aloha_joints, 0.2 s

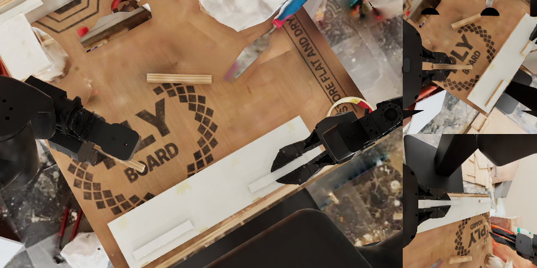R joints -1 -106 57 -141 -33 -5 19, 170 -161 54, 1 70 -71, 100 -5 -3, 16. L joints -108 38 -125 -107 13 7 -63, 383 110 62, -7 -5 -100, -55 84 0, 15. Camera 169 19 1006, 15 -9 -99, -51 -86 0
[-1.886, 0.655, -2.176, -1.875, 0.229, 0.119, -1.104, 0.14, -0.026, -1.849, 0.989, -2.467, -0.580, -0.095, 0.328, 0.15]

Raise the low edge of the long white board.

[-1.892, 0.656, -2.193, -1.856, 0.159, -0.036, -1.115, 0.00, -0.012, -1.872, 1.033, -2.479, -0.501, -0.136, 0.247, 0.00]
